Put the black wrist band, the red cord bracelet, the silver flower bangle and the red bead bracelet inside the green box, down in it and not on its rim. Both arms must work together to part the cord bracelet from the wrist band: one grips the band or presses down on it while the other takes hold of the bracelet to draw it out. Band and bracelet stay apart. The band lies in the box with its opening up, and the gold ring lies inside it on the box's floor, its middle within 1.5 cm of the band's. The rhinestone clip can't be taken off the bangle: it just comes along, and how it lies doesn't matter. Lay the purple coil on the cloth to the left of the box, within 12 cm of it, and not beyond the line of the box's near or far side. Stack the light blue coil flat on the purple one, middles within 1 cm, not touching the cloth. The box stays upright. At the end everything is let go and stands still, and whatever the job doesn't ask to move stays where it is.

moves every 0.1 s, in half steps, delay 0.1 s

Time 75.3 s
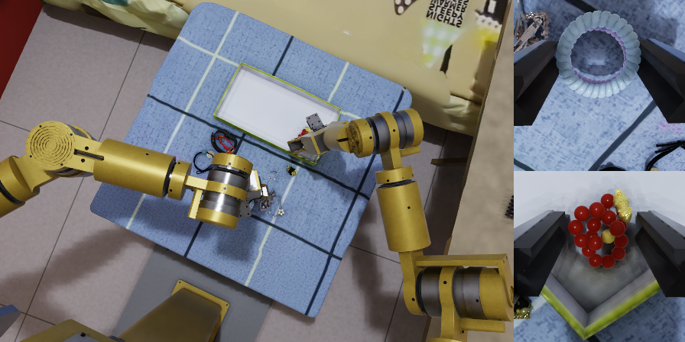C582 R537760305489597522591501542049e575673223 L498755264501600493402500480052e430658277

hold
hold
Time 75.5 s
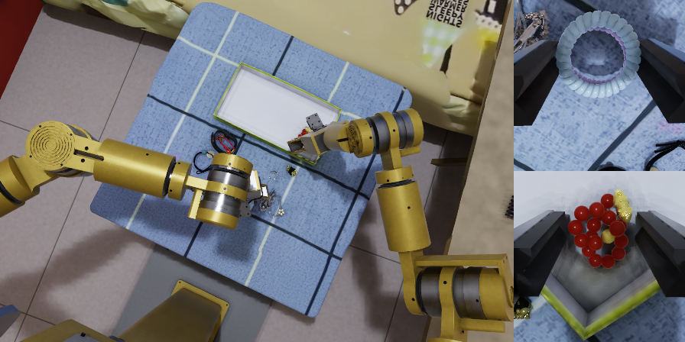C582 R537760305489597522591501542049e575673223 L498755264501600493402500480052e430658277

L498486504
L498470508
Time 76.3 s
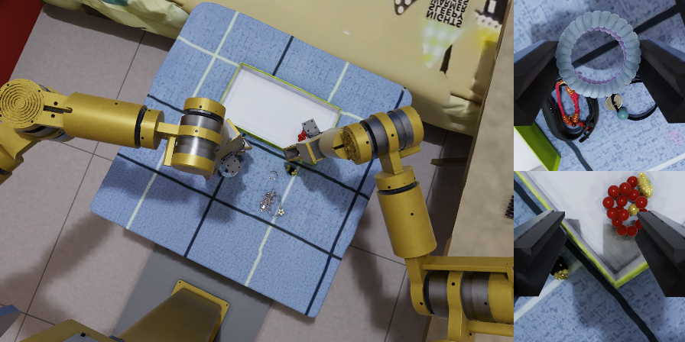C582 R533749296490598519592501540049e578671223 L489750288504600494423499436052e418655294

R447502383490500495500 L450500621500436500490
R445500382490502495500 L450500621500436500490
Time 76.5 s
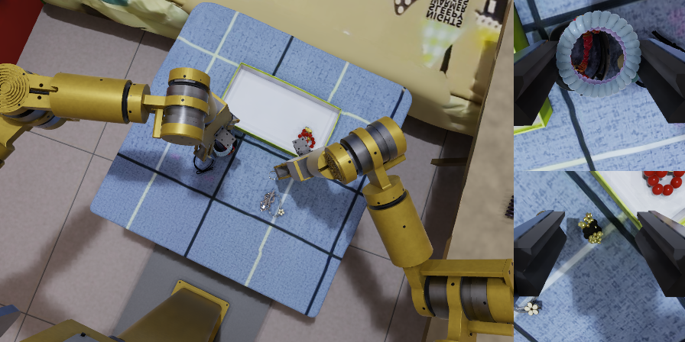C582 R528748284493599515592501538049e579673222 L484750300505600495441499419052e412655299

R456518395492500496500 L450500621500436500490
R464534410494500498500 L453500619500436500490
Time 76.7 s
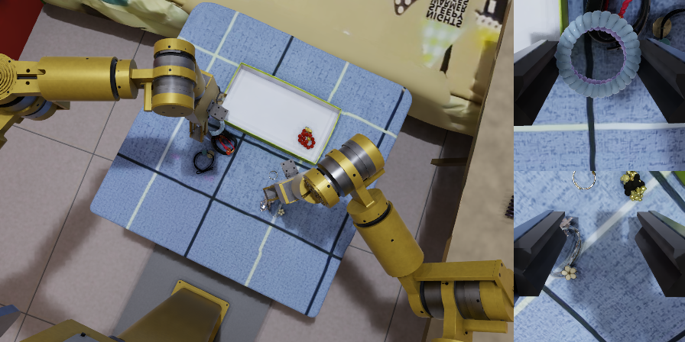C582 R523748271494599512593501537049e578676221 L479750313506600496463499407052e408655303

R482542439 L457516606500444500490
R494540470 L462530592500452500490
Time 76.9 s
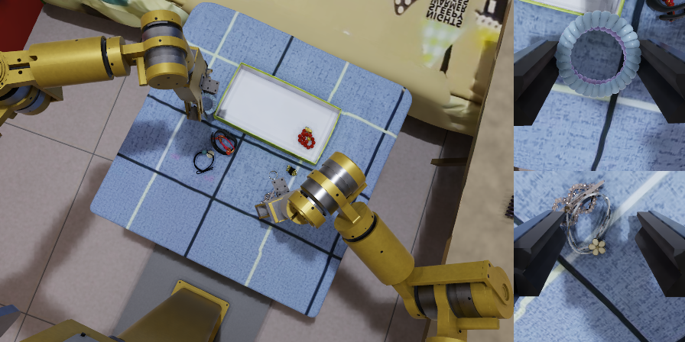C582 R519752263495599510593501537049e578680220 L475750325507600498485499401052e405656305

R499522484 L477550549500472500490
R502508494 L493562512500492500490
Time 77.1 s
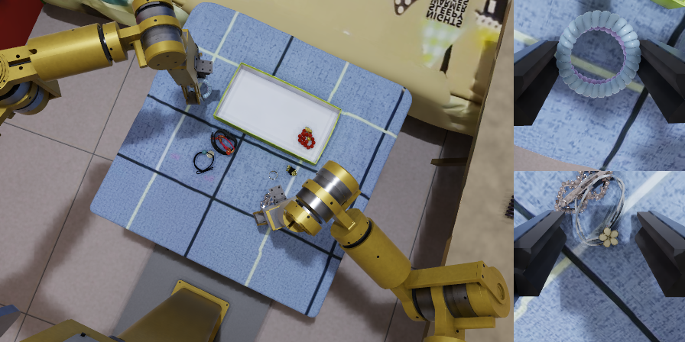C582 R519756260495599509593501537049e578682219 L471754334507600500500500400052e404658305

L496548498
L496528498
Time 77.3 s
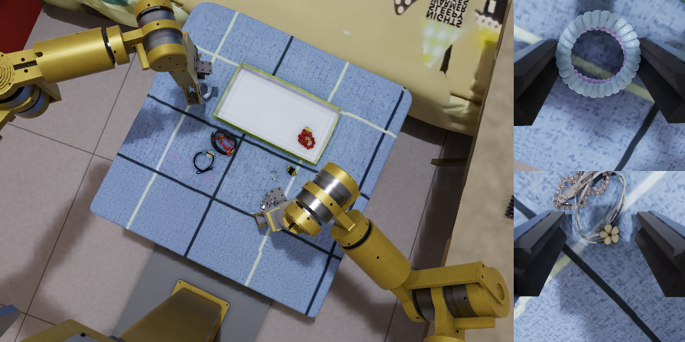C582 R519756260495599509593501537049e578683219 L471760335507600499503499400052e404661305

L498512498500502500514
L500504498500502500512
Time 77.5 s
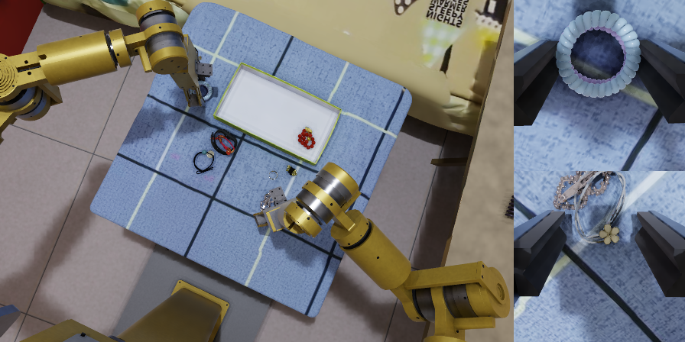C582 R519756260495599509593501537049e578683219 L471762335507600499503499400052e404662305

L500502500500500500510e506508494
Le506508494
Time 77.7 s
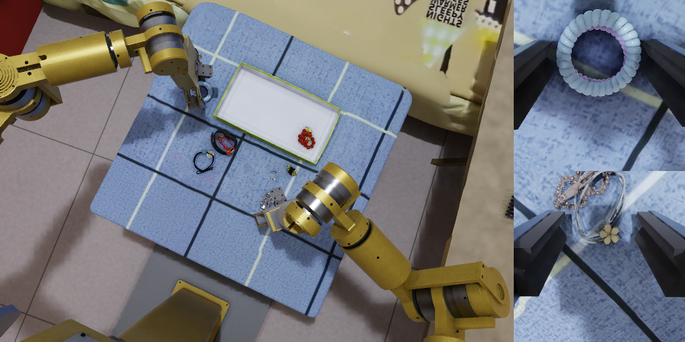C582 R519756260495599509593501537049e578683219 L471762335507600500502500400061e404662305

L502502496
hold
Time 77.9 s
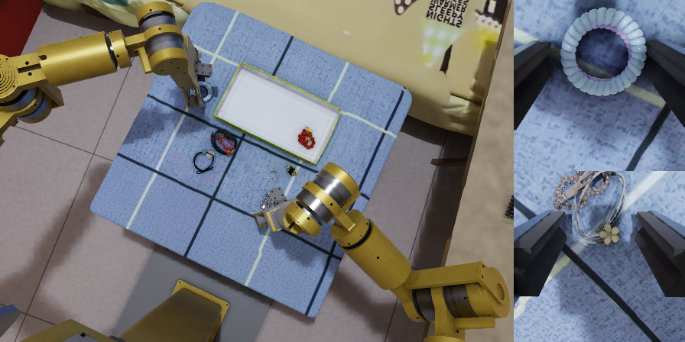C582 R519756260495599509593501537049e578683219 L471762335507600500502500400061e404663305

hold
hold
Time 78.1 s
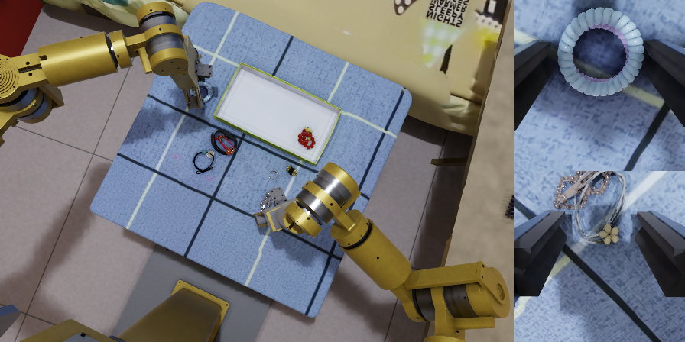C582 R519756260495599509593501537049e578683219 L471762335507600500502500400061e404663305

R500508496 L500482500
R498518492 L500464500
R501522490 L507442488500484500500
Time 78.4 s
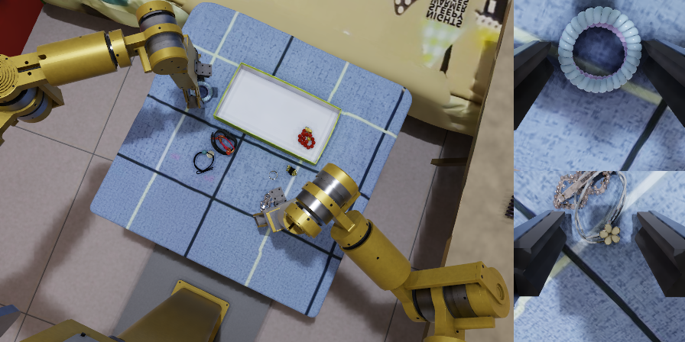C582 R519757259495599509593501537049e579684218 L471760335507600500502500400061e404662305

R501520490 L512428475500470500500
R500514494 L521452457500442500507
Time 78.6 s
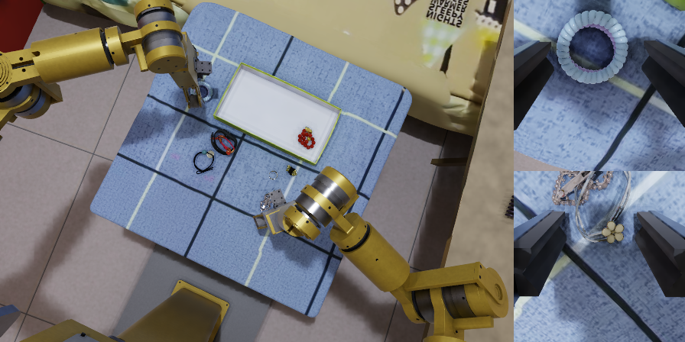C582 R519759258495599509593501537049e579685218 L471754332506600500511499401061e404659306

R500510498 L528480444500414502507
R500506500500500500469 L528494432498410502509
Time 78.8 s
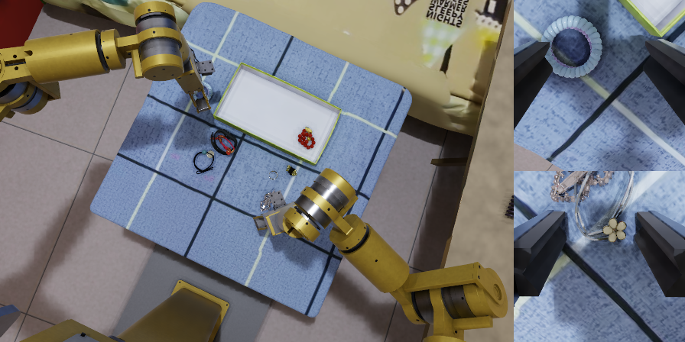C582 R519761258495599509593501537049e579686217 L474750327506600501540498408064e404656306

R500502498500500500469 L531498428498412502506
R500500498500500500480 L529500428498412502509
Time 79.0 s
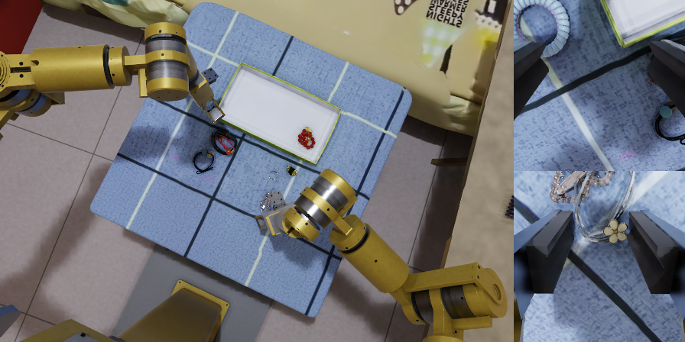C582 R519761258495599509593501537036e579686217 L476749320504600502570498429069e407655304

R500500500500500500486 L531500428500410502507e542510465
R500500500500500500486 L530520440500434502507e542524463
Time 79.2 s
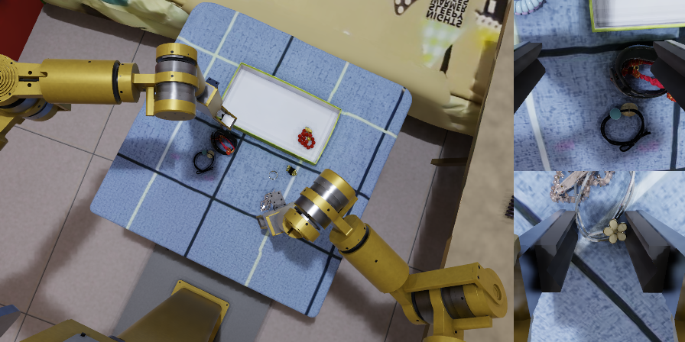C582 R519761258495599509593501537033e579686217 L479749313503600503591499459073e410656301

R500502500500500500486 L531544446498456502500
L520546469498478502500
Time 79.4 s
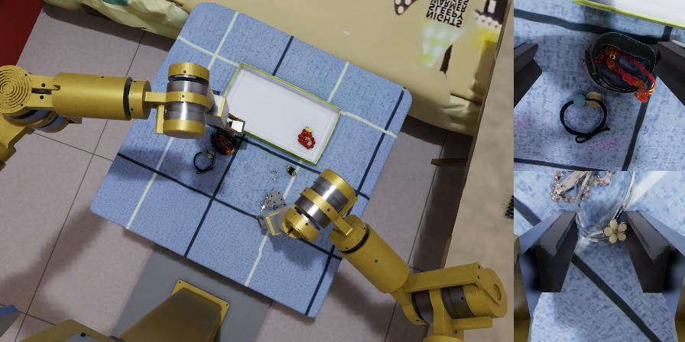C582 R519761258495599509593501537033e579686217 L482752307501600503598500481076e414658297

L515542485
L506524494
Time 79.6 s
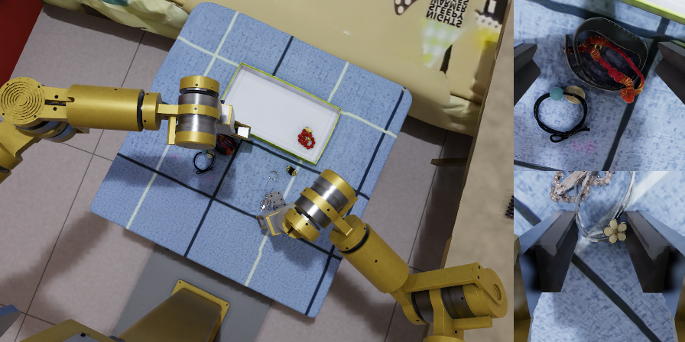C582 R519761258495599510593501537033e579686217 L484756304501600502599500486077e417660294

L500506496
hold
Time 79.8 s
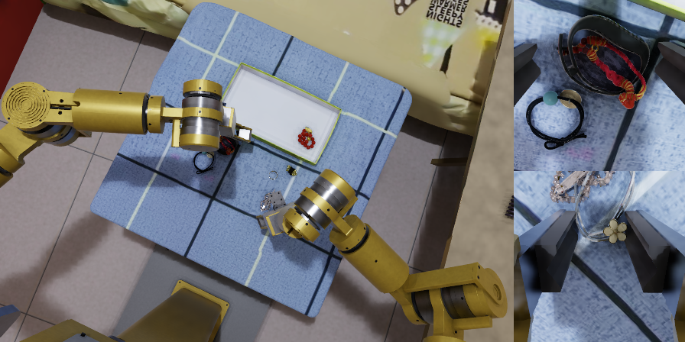C582 R519761258495599510593501537033e579686217 L485759304500600502599500487077e418662293

hold
R500484500 L502506498
R500466500 L504512496
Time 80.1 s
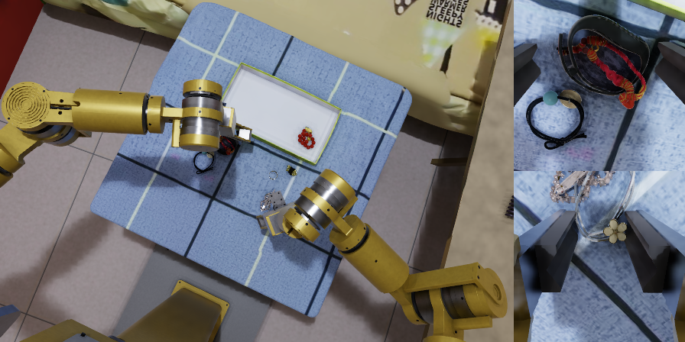C582 R519761258495599509593501537033e579686217 L485759304500600502599500486077e418662293

R501436518502496502490 L504516494
R502412534504492502490 L504516494
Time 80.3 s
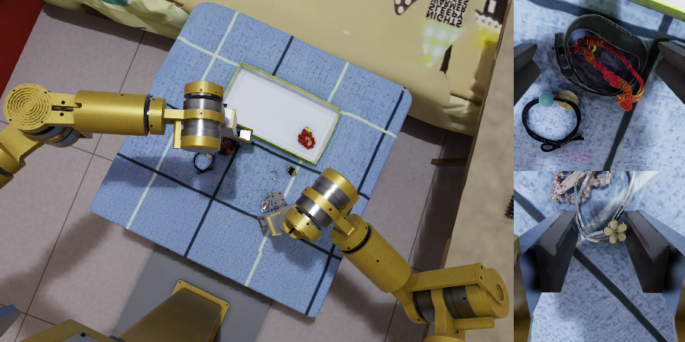C582 R519757258495599509593501538033e579684218 L485760303500600502599500487077e418662293

R509440579512482507490 L502514496
R515478617517472511490 L500512498
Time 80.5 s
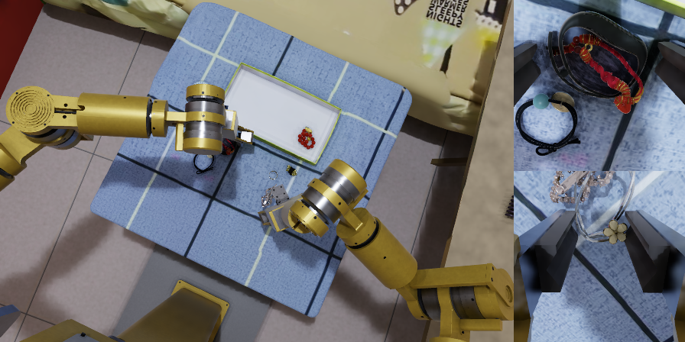C582 R519748263493599511590502543033e580679220 L486761303500600502599500487077e419663292

R524494624515474511490 L500508500500500500477
R525498622513474511490 L500502500500500500477
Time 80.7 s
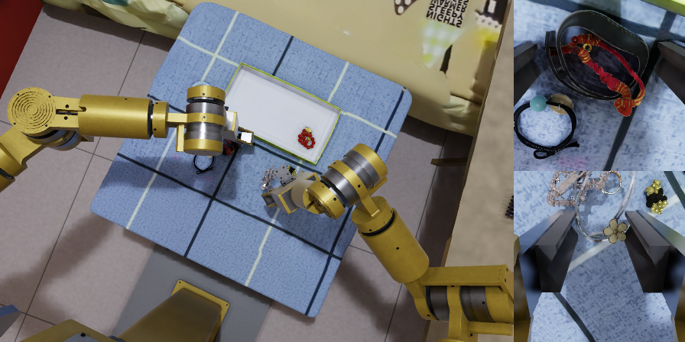C582 R521747276487598516584502554033e582677220 L486763303500600502599500487074e419664292

R523498622513474511490 L498500500500500500483
R521498620513474511490 L500500500500500500495
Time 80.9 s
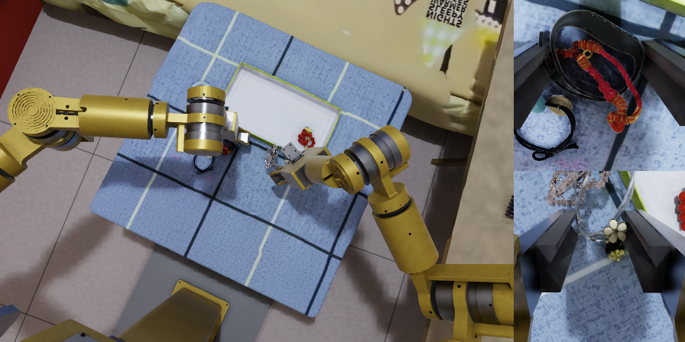C582 R523747289481596520577502564033e582675221 L486763303501600502599500486059e419664292

R514516601511478509490 L500500500500500500495
R511534583509482509490 L500500500500500500495
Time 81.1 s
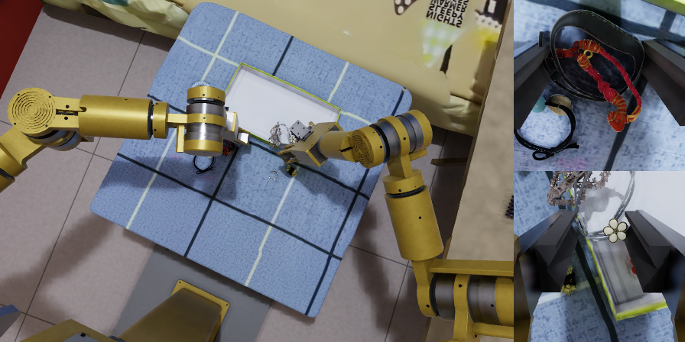C582 R526747302475594523570501571033e580672222 L486763303501600502599500486059e419664292

R503550542506490506490 L500500500500500500505
R498558508
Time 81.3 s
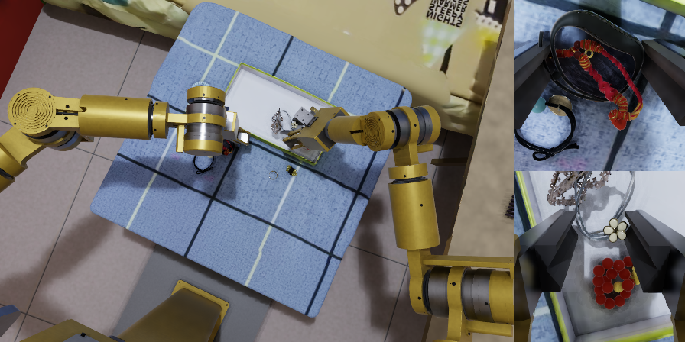C582 R527752310472593525566500575033e577672223 L486763303501600502599500486059e419664292

R498546496
R498528496
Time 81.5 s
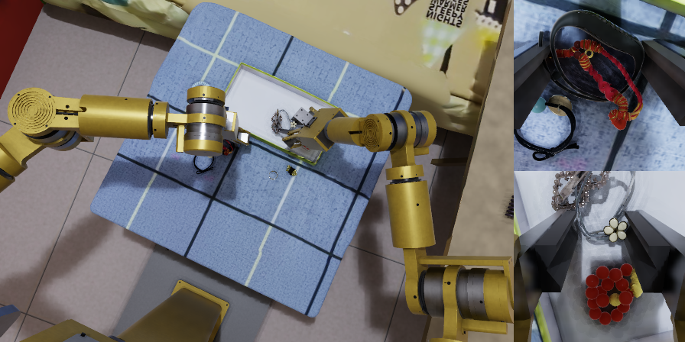C582 R527757310471592525566500576033e576674222 L486763303501600502599500486059e419664292

R500512500498500500514
R500504500498500500512
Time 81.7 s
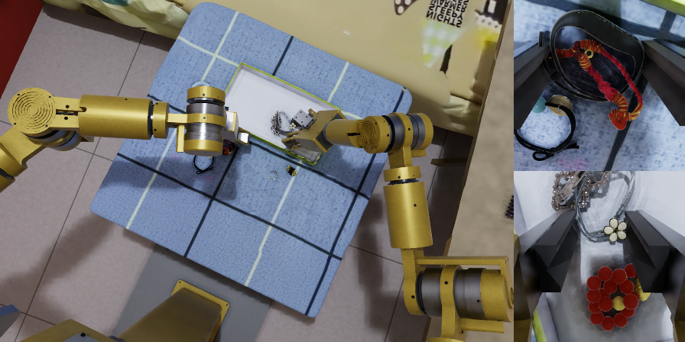C582 R527760310471592525566501575033e575675222 L486763303501600502599500486059e419664292

R498500500500500500509
hold
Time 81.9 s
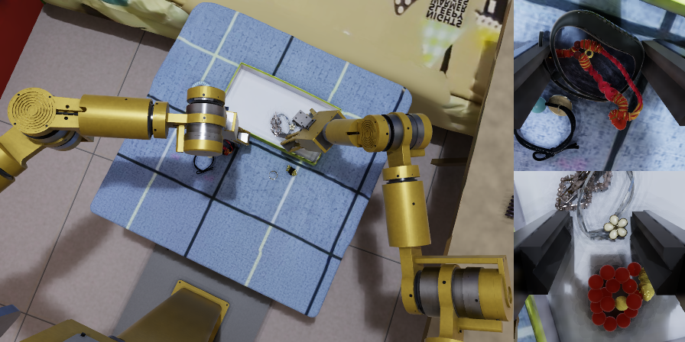C582 R527760310471593524566501575043e575674223 L486763303501600502599500486059e419664292

hold
hold
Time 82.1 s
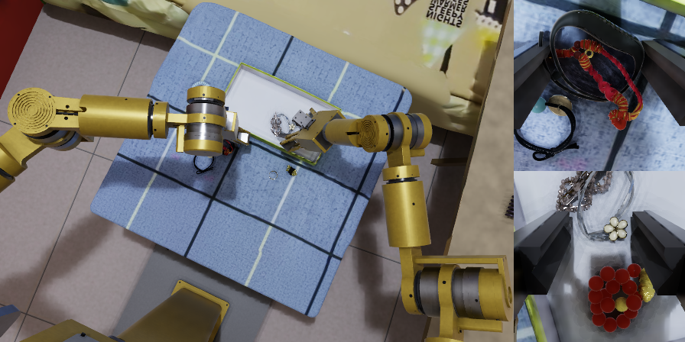C582 R526760310471592524566501576043e575674223 L486763303501600502599500486059e419664292

hold
R500482500 L505500490
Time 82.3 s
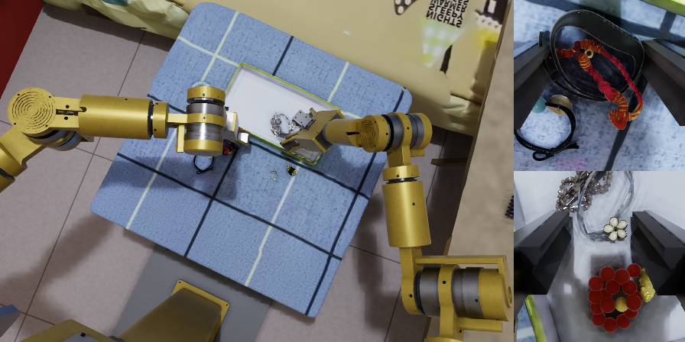C582 R526760310471592524566501576043e575674223 L486763303501600502599500486059e419664292

R500466500 L509500479
R492446475502486500500 L512500475
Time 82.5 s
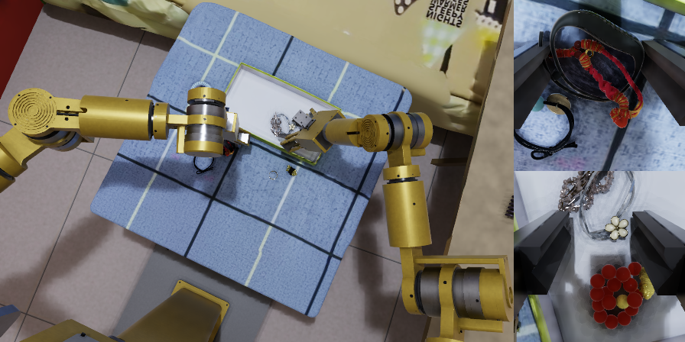C582 R526758310471593524566501575043e575674223 L486763302501600503599500487059e419664291

R481434447502470500500 L512500475
R475462416502454502500 L507500484500500500515
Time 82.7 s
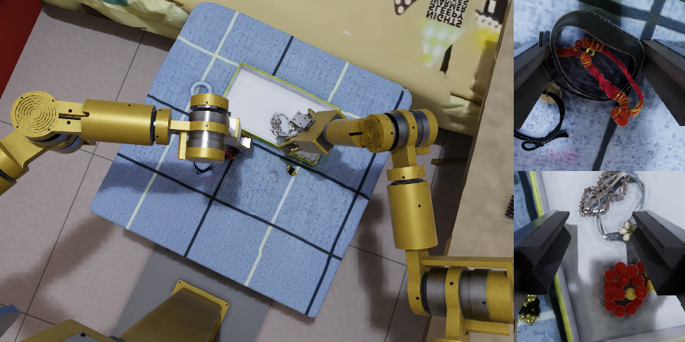C582 R524752305468592522559501580043e578673222 L488763299501600503599500487059e420664290

R469490392502440504500 L502498496500500500515
R474522402502446504505 L500500498500500500512
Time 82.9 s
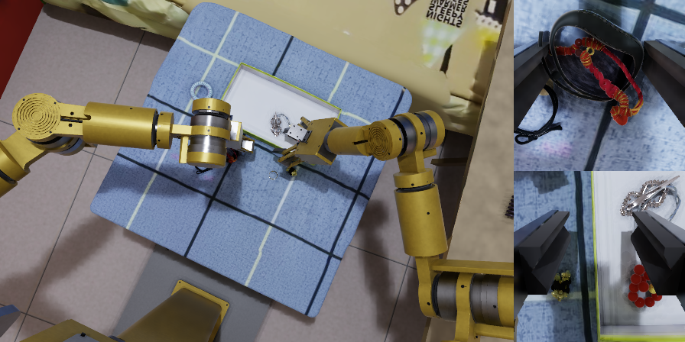C582 R520747296463592516541501591043e582675221 L488763298501600503599500487066e421664290

R475538422502456502505 L502500500
R484544463500478500500
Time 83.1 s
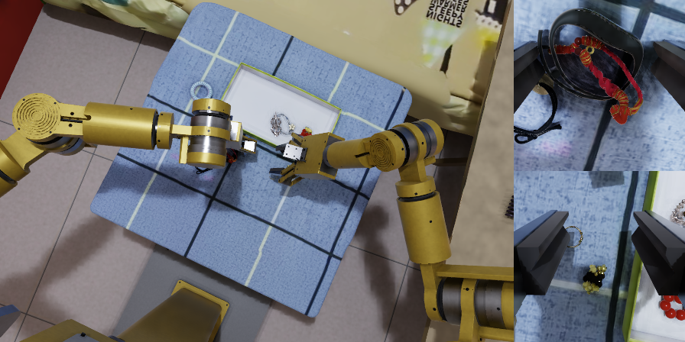C582 R517750286460591510523500597045e585678219 L488763298501600503599500487072e421664289

R494542498
R498524502
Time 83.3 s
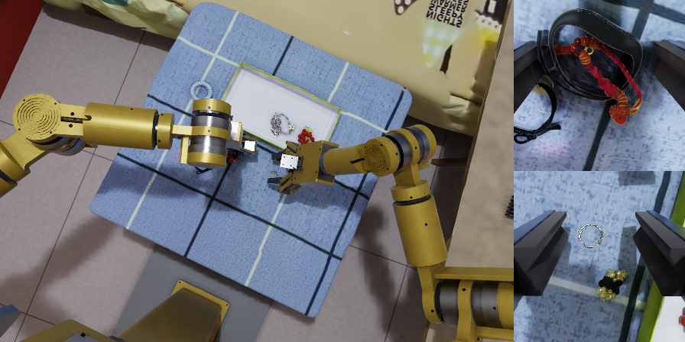C582 R516754284459591508517499599047e585681218 L488763298501600503599500487072e421664289

R498506498
hold
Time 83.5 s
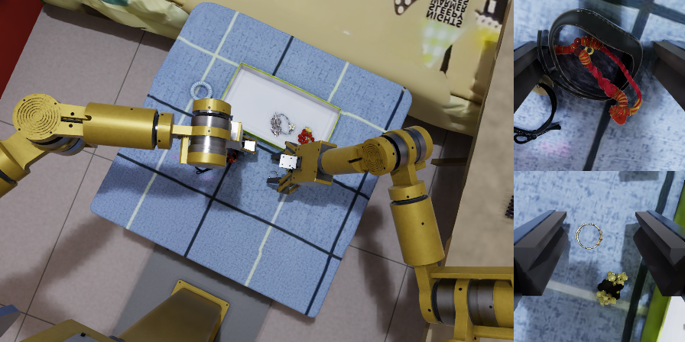C582 R516756284459591507517500599047e585681218 L488763298501600503599500487072e421664289

hold
R500508500500500500469
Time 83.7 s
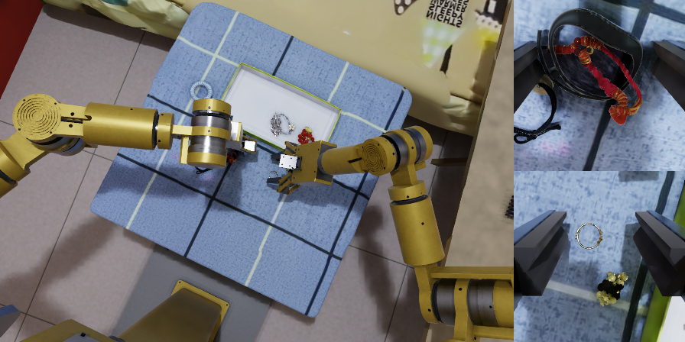C582 R516756284459591507517500599047e585681218 L488763298501600503599500487072e421664289

R500516500500500500469
R500518498500500500479
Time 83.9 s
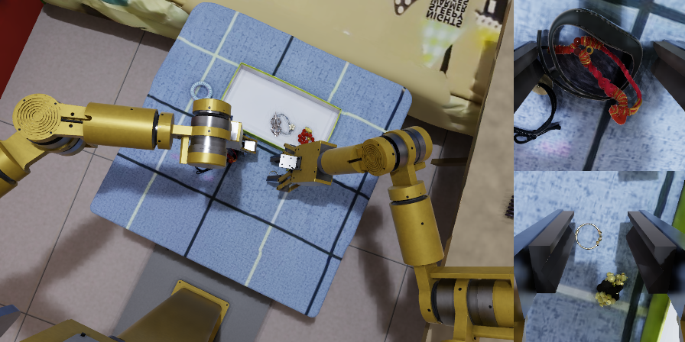C582 R516757284459591507517500599027e585682217 L488763298501600503599500487072e421664289

R498516498
R500512498
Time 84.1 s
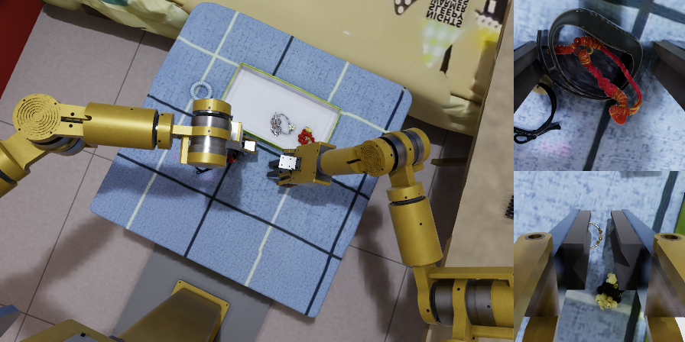C582 R516758284459591508517499599014e585683217 L488763298501600503599500487072e421664289

R500508498
R500504500498500500486
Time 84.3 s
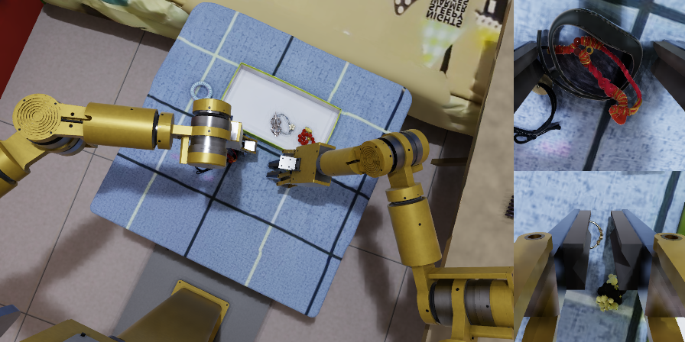C582 R516760284459591508517499599014e584683217 L488763298501600503599500487072e421664289

R500502500498500500486
R498500500500498500495
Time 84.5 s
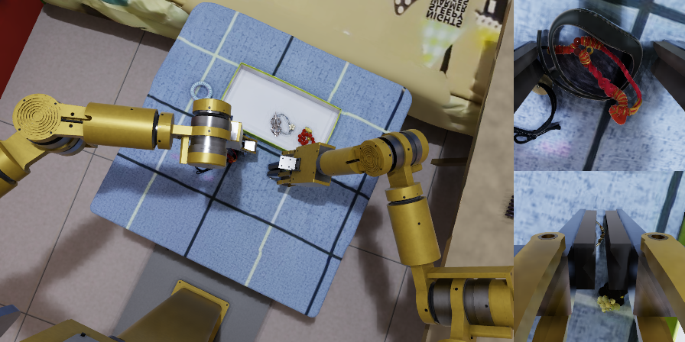C582 R516760284459591507517500599004e584683217 L488763298501600503599500487072e421664289

hold
hold
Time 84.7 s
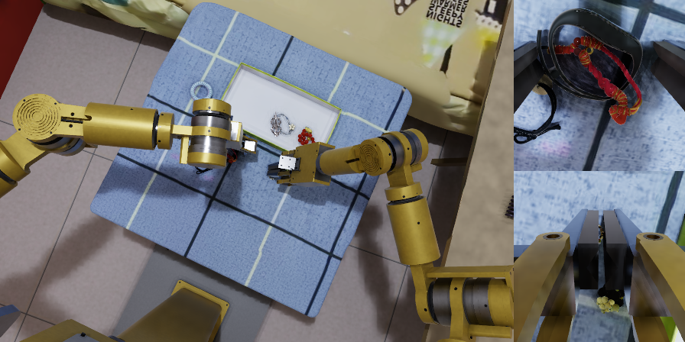C582 R516760284459591507517500599003e584683217 L488763298501600503599500487072e421664289

hold
L500484500
L500470500
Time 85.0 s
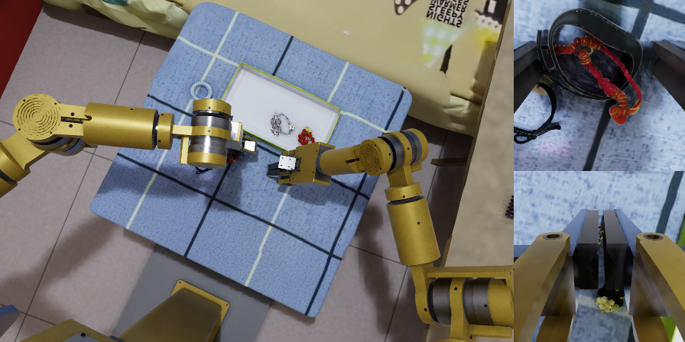C582 R516760284459591507517500599003e584683217 L488762298500600503599500487072e421664289

R500482500 L496444506502508498500
R500464500 L489424509502516496500
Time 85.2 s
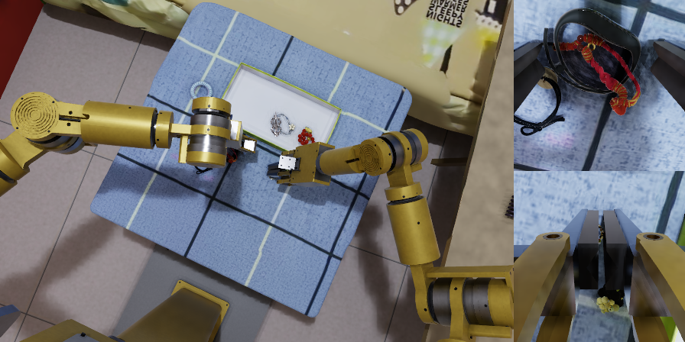C582 R516760283459591506517501599003e584683217 L488758297500600503599500485072e421661290

R495438522502514502498 L491446513503546490500
R489418541504526502498 L493476514505576484500
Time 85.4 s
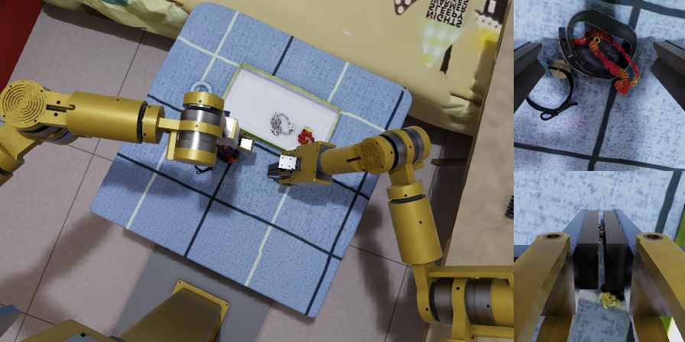C582 R516756284459591507519501598003e584681218 L487751298503600503596498474072e417658294

R479448583506550504498 L487490511507582484500
R466482620509572509498 L485492513507580484500
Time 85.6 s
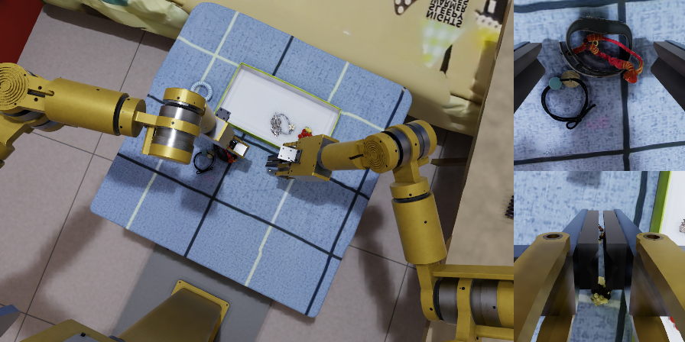C582 R515748291460590514534500594003e583678219 L486749299510599504583494445072e410658301

R460496622509574511498 L485492513505582486496
R461500620507574510498 L483494513505580486500
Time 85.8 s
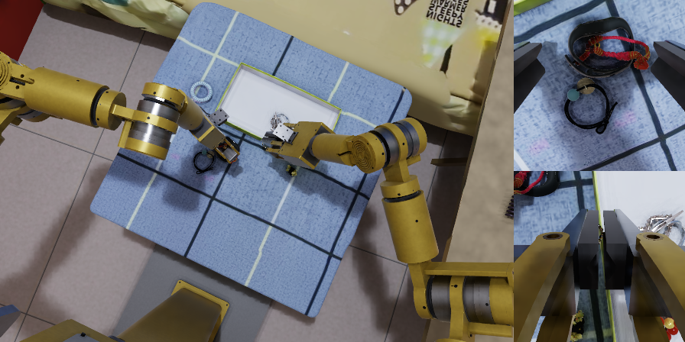C582 R512746305463588529560499580003e579678220 L485748300517599502560491420072e403659306

R459510606507568508498 L483494515505578484500e436528530
R458520590505560508498 L481494513505580484500e442530524
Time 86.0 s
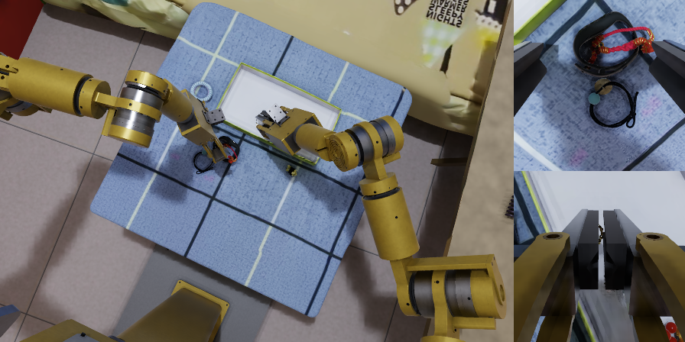C582 R509747317470586541580500559003e572678222 L484747301522597498530491405070e397661309

R469542548502530504498 L483496511503580486500
R477562509 L483496513505580486500
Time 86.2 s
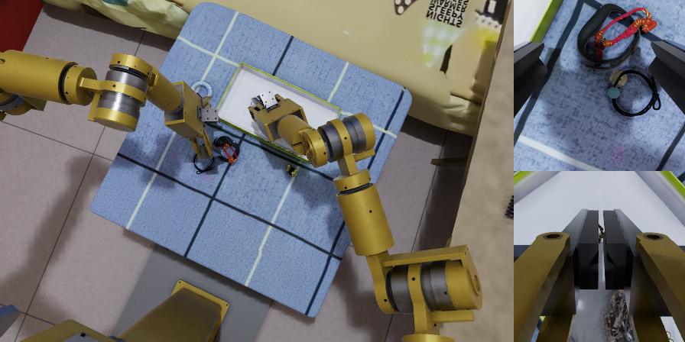C582 R506750327477584548590500543003e563677223 L483746301526596492497492400069e391664312

R494548500 L485496513505574486500
R498528496 L485496511503568486500
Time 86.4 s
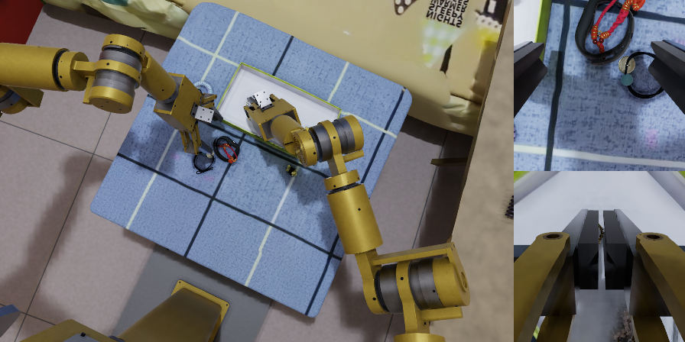C582 R504756327477585548591501542003e560678223 L481746302528595485465495406069e388665313

R498512498500500500514 L491496509502546492495
R500506498500500500512 L496498508502526496495
